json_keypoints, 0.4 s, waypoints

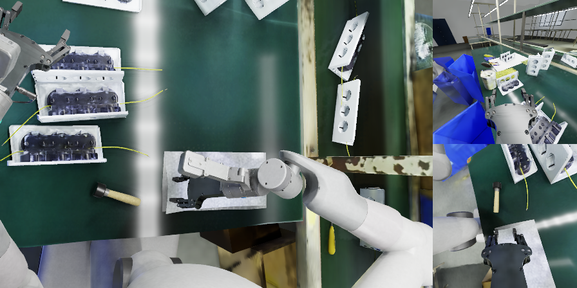R 226 -16 64, -20 50 -84, 96 -7 -27, 42. L 465 311 223, 93 -29 -23, -30 -96 0, 70. Camera 257 251 851, 10 -40 -91, 14 -90 41
{"right": {"points": [250.0, -75.8, 165.1, 196.0, -13.8, 72.4, 255.5, -18.2, 55.4]}, "left": {"points": [353.5, 345.2, 251.5, 451.6, 267.6, 223.3, 478.3, 353.9, 223.3]}}

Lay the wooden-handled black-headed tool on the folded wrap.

{"right": {"points": [232.7, -14.6, 164.1, 188.3, 49.4, 67.9, 247.1, 40.4, 54.1]}}
